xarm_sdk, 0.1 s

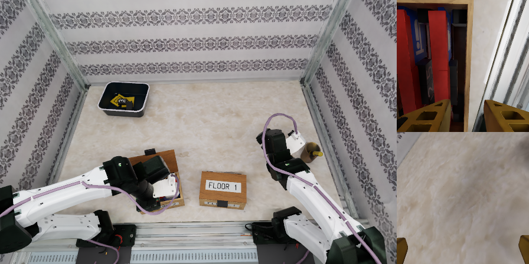R 278 -306 134, 73 -27 -62, -62 -63 -47, 90. L 89 124 118, 5 -16 -99, -98 -22 -1, 25. Camera -167 -41 893, 56 2 -83, -1 -100 -3
right.set_servo_cartesian([277.7, -305.5, 133.8, -143.1, -38.9, -70.2])
right.set_gripper_position(827)
left.set_servo_cartesian([88.9, 124.0, 117.6, -179.2, -9.4, -77.5])
left.set_gripper_position(228)

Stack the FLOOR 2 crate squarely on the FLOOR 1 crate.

right.set_servo_cartesian([277.7, -305.5, 133.8, -143.3, -38.8, -70.0])
right.set_gripper_position(828)
left.set_servo_cartesian([85.3, 118.5, 117.7, -180.2, -11.1, -78.3])
left.set_gripper_position(218)
